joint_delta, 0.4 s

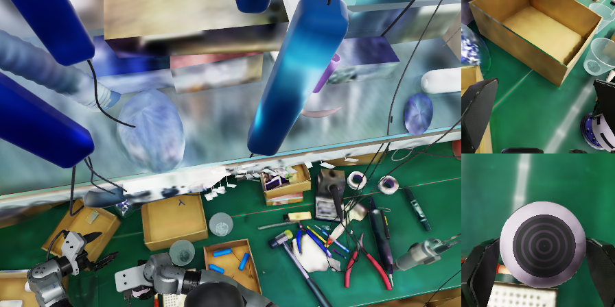R joints -100 32 36 49 -6 59 58, 185 240 55, -11 52 -85, 98 19 -1, 64. L joints -40 90 -20 42 -59 14 -87, 286 318 141, 52 -71 -48, -74 -65 15, 81. Camera 30 -29 1053, 49 -3 -87, -9 -100 -2

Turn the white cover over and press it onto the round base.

R541513514529493463465487 L500500500500499500500501
